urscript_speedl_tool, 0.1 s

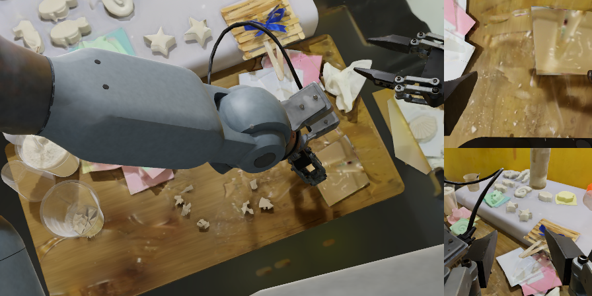R 204 662 337, -84 34 42, 44 0 90, 49. L 141 846 263, 37 90 21, 48 1 -87, 101. Camera 920, 0 96 29, 100 0 0

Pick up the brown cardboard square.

speedl(in_tool([0.000, 0.000, 0.000, 0.00, 0.00, 0.00]), a=5) # right
rq_move(131) # right
speedl(in_tool([0.006, 0.121, 0.073, -0.03, 0.01, -0.04]), a=5) # left
rq_move(0) # left
